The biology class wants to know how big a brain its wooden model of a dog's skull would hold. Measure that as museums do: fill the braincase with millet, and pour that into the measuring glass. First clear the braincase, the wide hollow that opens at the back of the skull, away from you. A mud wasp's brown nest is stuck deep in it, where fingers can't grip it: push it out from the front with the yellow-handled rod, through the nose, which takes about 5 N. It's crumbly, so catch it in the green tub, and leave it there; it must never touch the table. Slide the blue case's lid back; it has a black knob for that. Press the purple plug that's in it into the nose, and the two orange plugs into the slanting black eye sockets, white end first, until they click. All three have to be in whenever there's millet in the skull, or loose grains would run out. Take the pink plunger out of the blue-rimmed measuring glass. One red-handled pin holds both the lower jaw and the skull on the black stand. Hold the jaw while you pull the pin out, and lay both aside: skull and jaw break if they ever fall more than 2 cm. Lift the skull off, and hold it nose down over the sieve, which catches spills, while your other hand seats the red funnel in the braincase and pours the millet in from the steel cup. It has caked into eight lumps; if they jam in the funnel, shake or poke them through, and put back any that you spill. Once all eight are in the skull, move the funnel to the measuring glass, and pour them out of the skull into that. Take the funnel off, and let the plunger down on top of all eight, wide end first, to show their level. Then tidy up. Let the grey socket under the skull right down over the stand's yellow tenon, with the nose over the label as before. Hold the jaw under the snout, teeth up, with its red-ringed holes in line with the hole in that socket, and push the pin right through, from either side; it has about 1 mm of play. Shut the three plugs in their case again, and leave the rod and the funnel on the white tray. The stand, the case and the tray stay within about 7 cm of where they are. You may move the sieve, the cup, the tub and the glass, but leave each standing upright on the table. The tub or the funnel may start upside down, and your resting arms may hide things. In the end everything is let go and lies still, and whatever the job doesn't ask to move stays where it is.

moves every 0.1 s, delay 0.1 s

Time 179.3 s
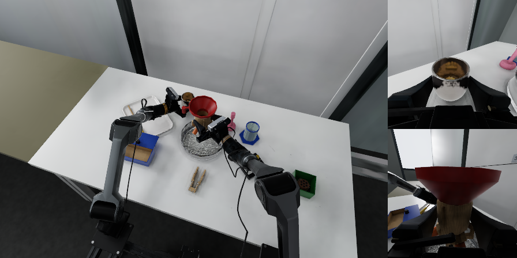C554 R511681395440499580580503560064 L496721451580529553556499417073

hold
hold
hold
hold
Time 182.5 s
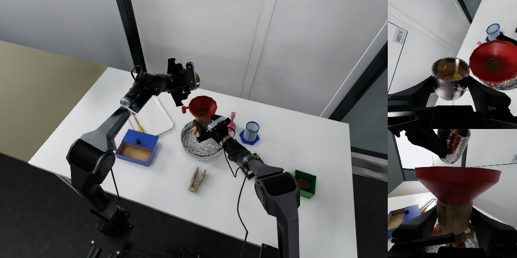C554 R511681395440499580580503560064 L498649409545561565515567427073

L507492488505514497490
L505499493506514496490
L503498497507512496490
L500495505507505496490
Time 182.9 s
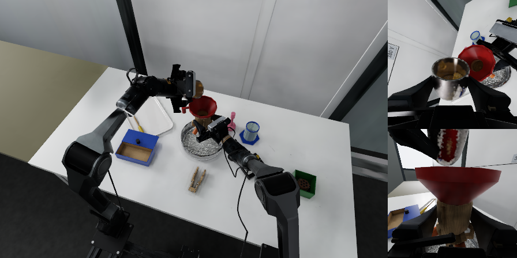C554 R511681395440499580580503560064 L501652402557562554499566425073

L495492511507500496490
L493491514506497496490
L493492515506496496490
L494493514505496496490
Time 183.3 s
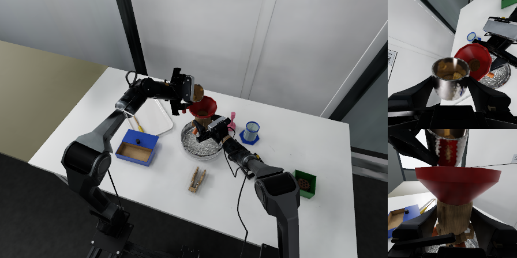C554 R511681395440499580580503560064 L501655402560561552496567426073

L494495514505496497490
L493495514504496497490
L493497515504496497490
L494496513504496498490
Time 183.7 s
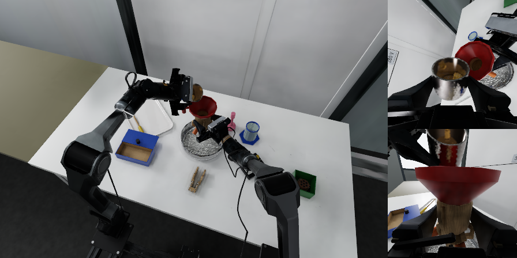C554 R511681395440499580580503560064 L500656403561559553498568427073

L495495512504497498490
L496494510503497498490
L496494510503497498490
L496494510503497498490
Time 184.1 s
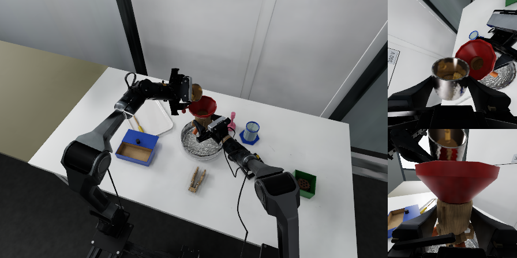C554 R511681395440499580580503560064 L500656404561558554499569427073

L496494510503497499490
L497494508502497499490
L498494506502498499490
L499493504
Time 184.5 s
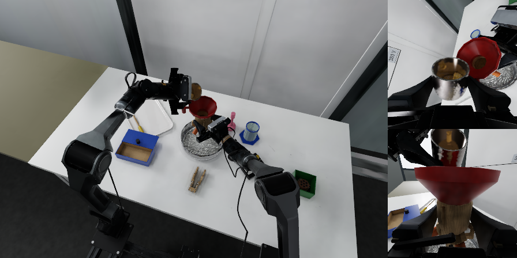C554 R511681395440499580580503560064 L499656405560558555500569428073

L499494503
L500495501
L500497500
hold
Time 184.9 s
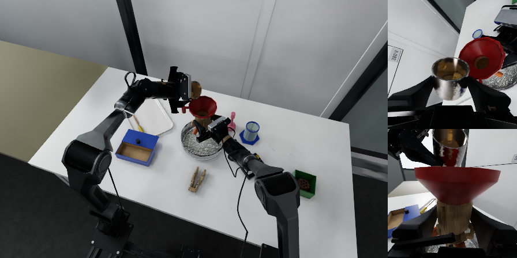C554 R511681395440499580580503560064 L499655406560556556501570429073

hold
hold
L500499499504500504490
L500498498509500508490
L500498497513500513490
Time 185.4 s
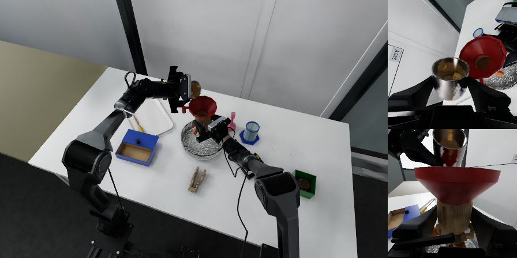C554 R511681395440499580580503560064 L499655407559556558500572430073

L502498495515501515490
L501499494515501516490
L501499495515501516490
L502498495515501516490
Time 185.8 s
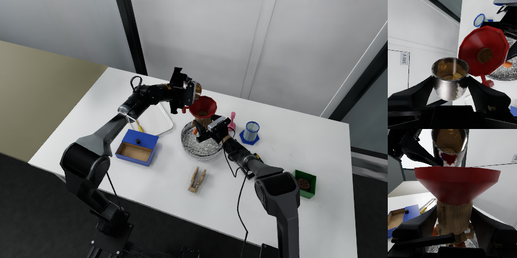C554 R511681395440499580580503560064 L499654406550555567487581443073

L502497495516500516490
L503498494516500516490
L503498495516500516490
L503498495514501514490
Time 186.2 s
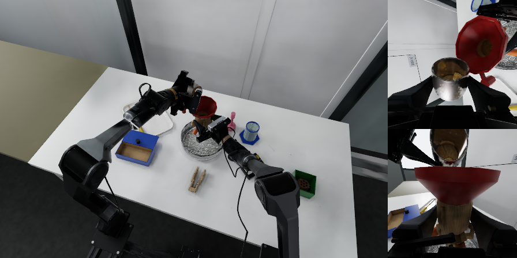C554 R511681395440499580580503560064 L500654405540551576472586457073

L504497495512501512490
L503497495511501511490
L503498494510501510490
L501499495509500510490
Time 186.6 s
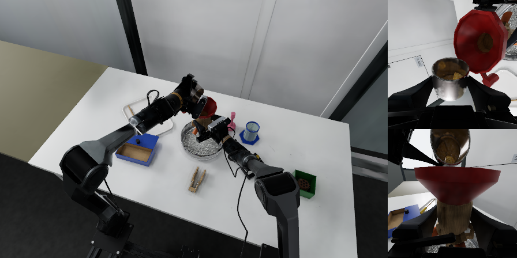C554 R511681395440499580580503560064 L501653404534545582460586469073

L500500495508500510490
L499501495508499510490
L498502495508499511490
L498501495508498511490
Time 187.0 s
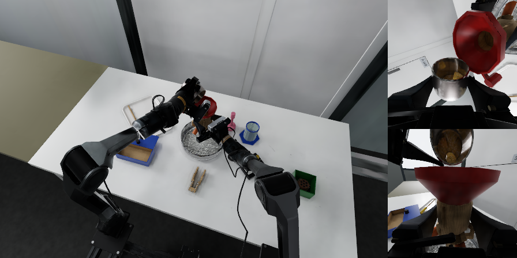C554 R511681395440499580580503560064 L503652403532540586453585478073

L498501496508498511490
L497501497508498511490
L497502497508498512490
L497502497508497512490
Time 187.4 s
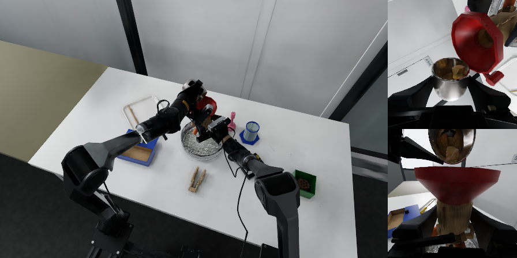C554 R511681395440499580580503560064 L504651402529534589445583487073

L497503497508497512490
L497504498508497512490
L497503498508497512490
L496504499506497510490
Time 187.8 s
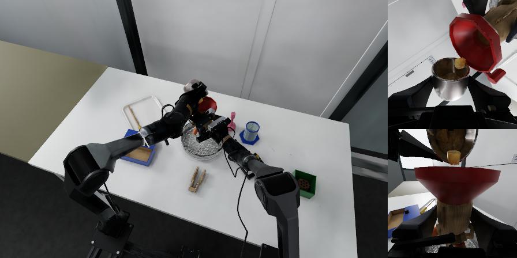C554 R511681395440499580580503560064 L505650400527529592438578494073

L494504500504497507490
L493505501502497505490
L494505501501497504490
L494505501501497504490
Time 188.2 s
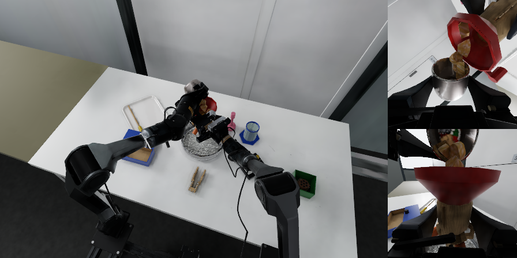C554 R511681395440499580580503560064 L506650400525526593435576496073

L494505501501497504490
L495505501501498503490
L497504500
L499502500
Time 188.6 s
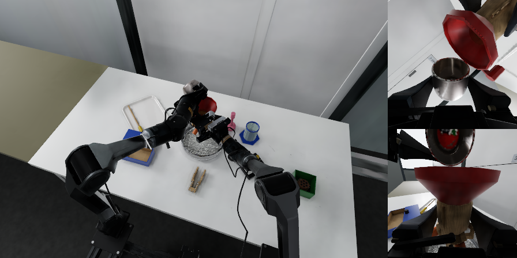C554 R511681395440499580580503560064 L504651400523526594433574496073

hold
hold
hold
L499500501496500496490
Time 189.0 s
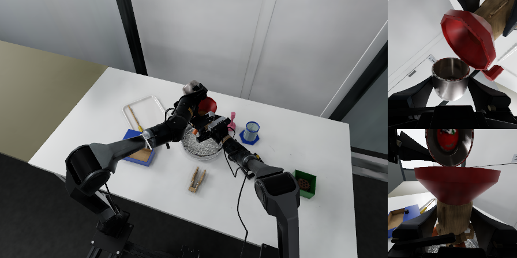C554 R511681395440499580580503560064 L504651400522526594433574496073

L497501503491500491490
L497500504487501486490
L497497505485502482490
L497493505485502480490
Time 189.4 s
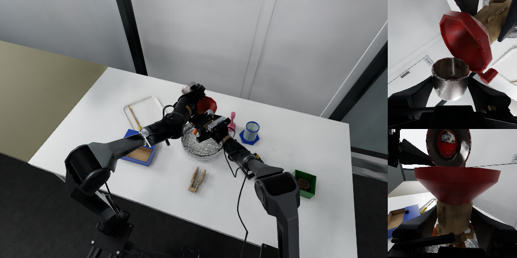C554 R511681395440499580580503560064 L503654402523534591438578486073

L498491504485503479490
L499490504486503479490
L500489503486503478490
L501488503487503478490
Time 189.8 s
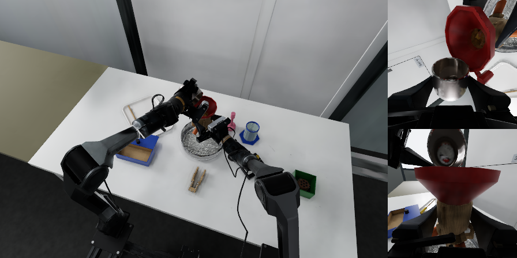C554 R511681395440499580580503560064 L500656403529547583454583469073

L502486504487502477490
L502484505487502477490
L501482506488501477490
L497479519493495481490
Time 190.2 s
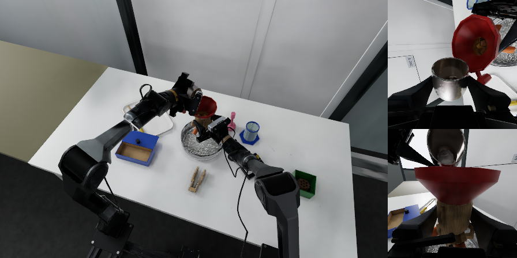C554 R511682395440499580580503560064 L499655404541555573472584453073

L494476531498490484490
L492477532502489488490
L489480536505487488490
L487483540506485487490
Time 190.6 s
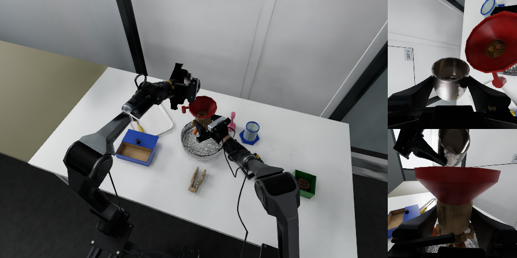C554 R511682395440499580580503560064 L497652412542554573489583445073

L489483537507486488490
L489482540508487486490
L489481542510487484490
L490482537509489485490
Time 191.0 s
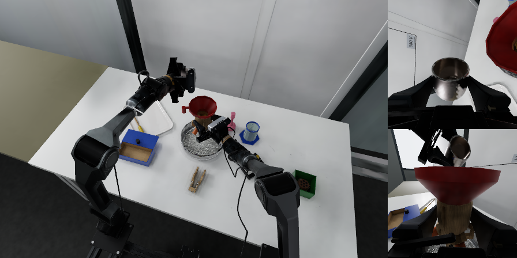C554 R511682395440499580580503560064 L493652423534549580505584446073

L491484538510490484490
L491485541510491482490
L494484534510493483490
L495488535510495481490
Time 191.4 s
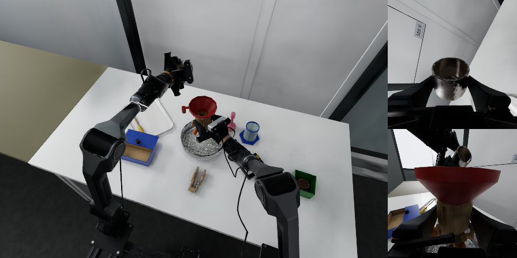C554 R511682395440499580580503560064 L489653435529541586523585452073

L496490538510496479490
L498488531509497482490
L499494530508499480490
L502498532508501476490
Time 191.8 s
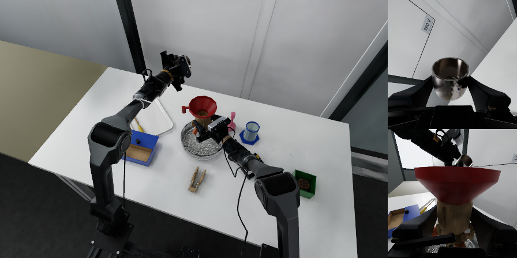C554 R511682395440499580580503560064 L488657446530533589539581457073

L502493524508502481490
L504500521505505480490
L508506519504507479490
L508500514504507482490
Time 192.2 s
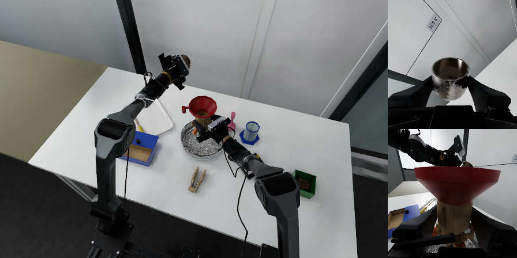C554 R511682395440499580580503560064 L488663454535526590554573458073

L509507511501508482490
L510511510499509481490
L509504508500508484490
L509510505498509484490
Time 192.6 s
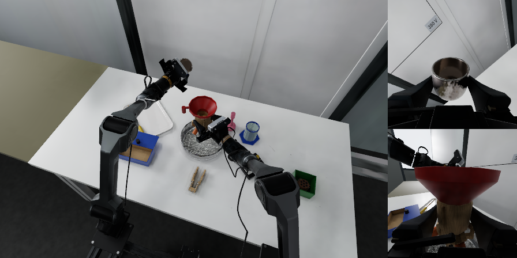C554 R511682395440499580580503560064 L490672458544523587562561452073

L509514503496511483490
L508507501497509485490
L508513499495509485490
L509517497493510485490
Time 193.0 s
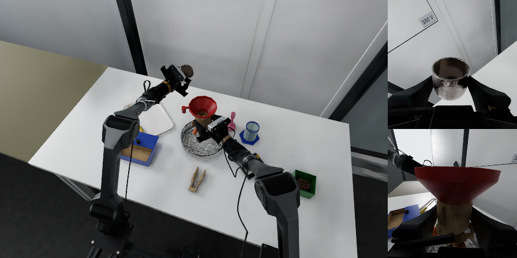C554 R511682395440499580580503560064 L492682459554524581566548442073

L508510497495509486490
L506514495493509487490
L506517494491510486490
L505511495493509487490
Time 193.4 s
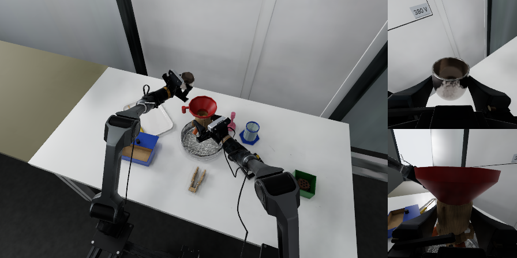C554 R511682395440499580580503560064 L494693457562527573566533432073

L505515492491509488490
L505519490490509488490
L505514491492508488490
L504516491492507489490
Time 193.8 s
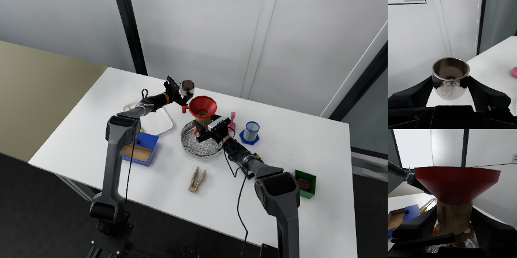C554 R511682395440499580580503560064 L496704454570530564562517424073

L503515492493506490490
L502513492494506490490
L501509494496505491490
L501504497498504493490
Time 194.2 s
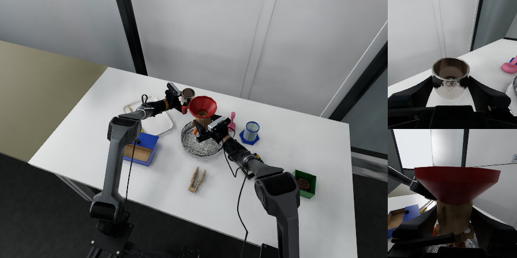C554 R511682395440499580580503560064 L496715450576532557559504419073

L501500500501502494490
L501496501502502495490
L501494502503502495490
L501492503504501495490
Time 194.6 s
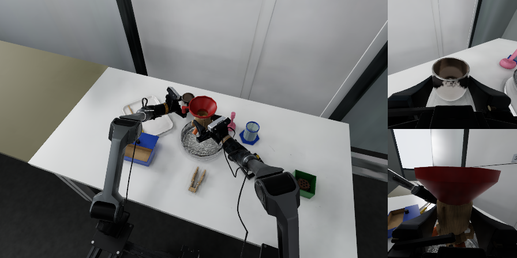C554 R511682395440499580580503560064 L496720449577533554558500418073

L500494503503501495490
L500495502503500495490
L499496502502500496490
L499499502502500496490
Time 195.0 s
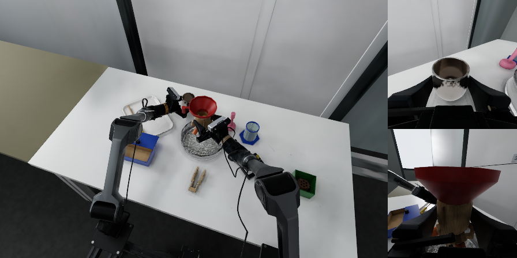C554 R511682395440499580580503560064 L497721449578531554557500418073

L499499502502500497490
L499498502502500497490
L499498501501500497527
L499498501501500497527
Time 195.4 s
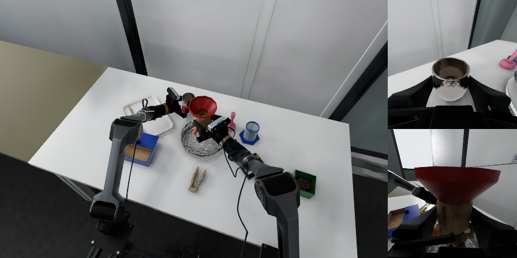C554 R511682395440499580580503560064 L497721450578530554557500418078

L499497502501500497517
L499494502502500497500
L499493502502500497500
L499493502
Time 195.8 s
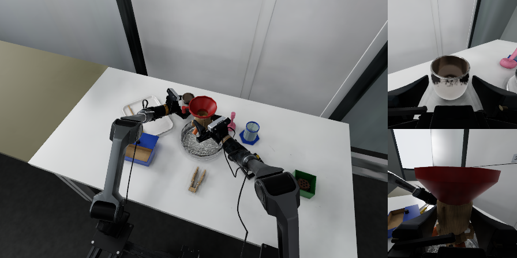C554 R511682395440499580580503560064 L497722450579530554557499418098

L499496501
L499498501
hold
hold
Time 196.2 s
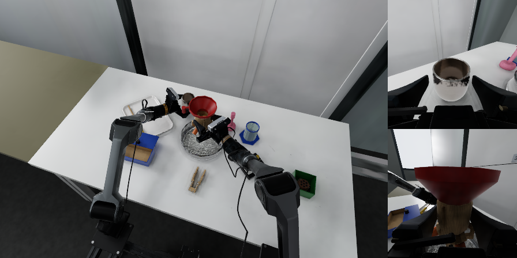C554 R511682395440499580580503560064 L497720450579528554557499418098

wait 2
L490497492
L479493485
L469489478
L465484476
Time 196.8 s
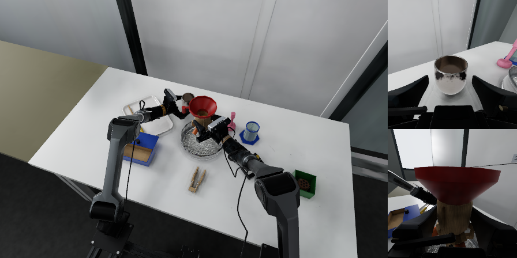C554 R511682395440499580580503560064 L493720447579529554557498418098

L466483475
L471472482505495504460
L476461489508490507460
L480453499510485510460
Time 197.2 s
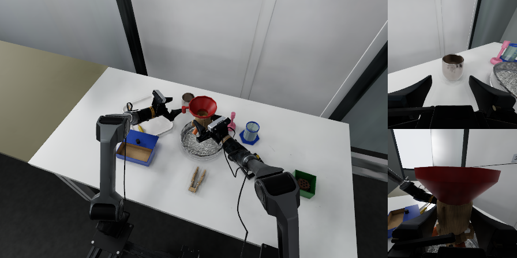C554 R511682395440499580580503560064 L481713441577528557560501420074

L480451507510481512462
L478454508507479512475
L479457506505479512491
L478458500503479512500
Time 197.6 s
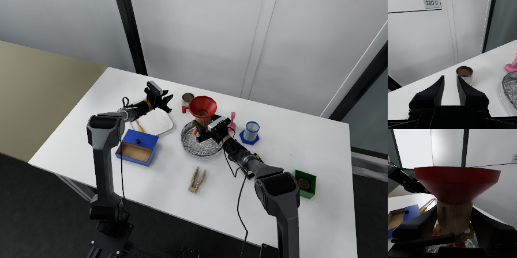C554 R511682395440499580580503560064 L474695443560528575573518434027

L477458496501478512500
L477457486497478511500
L477458478494478509500
L483463464488480507500
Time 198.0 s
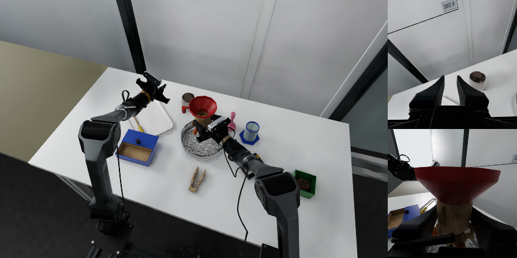C554 R511682395440499580580503560064 L466679443536531588584530455027

L488468452484483505500
L497480448482489502500
L504489450482494500500
L508496452483498499500
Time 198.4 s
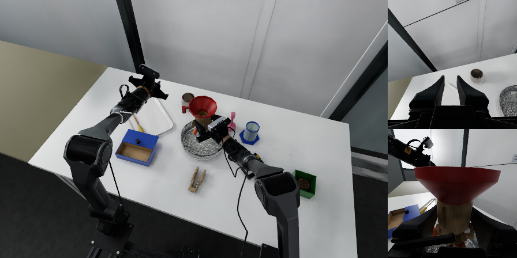C554 R511682395440499580580503560064 L462666430519544588590529466027

L514500453483502498500
L517500453484504498500
L519500453485506498500
L514502467489505499500
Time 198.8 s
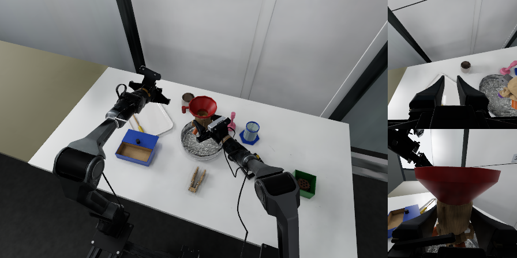C554 R511682395440499580580503560064 L466663415521557579590520461027

L515502468490506498500
L518501465489507498500
L523499458488509497500
L517500468491507498500
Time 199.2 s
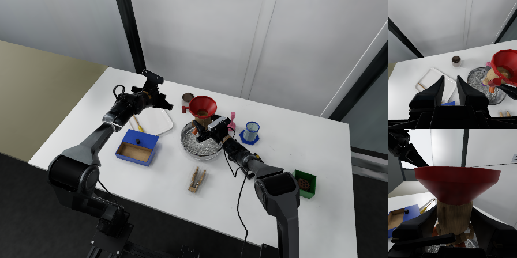C554 R511682395440499580580503560064 L471663405528565571588513454027

L518498470492508498500
L519498472493509498500
L520497471493510498500
L518497473494509498500
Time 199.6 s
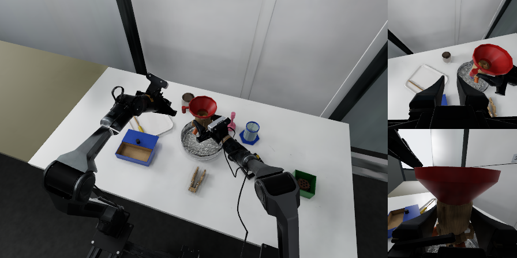C554 R511682395440499580580503560064 L477662396535569563584506446027

L514497478495507499500
L513499483496506499500
L513500488496505499500
L512501490497505499500
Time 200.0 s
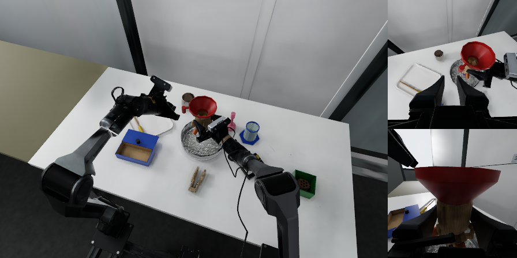C554 R511682395440499580580503560064 L482662391541571557581501441027

L511502492497505500500
L511504493497504500500
L511505493496504500500
L510505493496504500500
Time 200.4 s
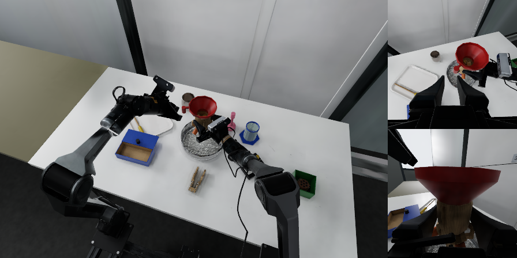C554 R511682395440499580580503560064 L485661389544571555578499438027

L507505494497503501500
L505505495498503501500
L503504496498502501500
L502504496
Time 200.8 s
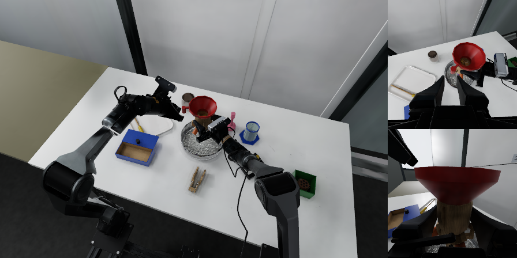C554 R511682395440499580580503560064 L486661389546572553577498437027

L502504496
L502504496
L502504497
L501502498
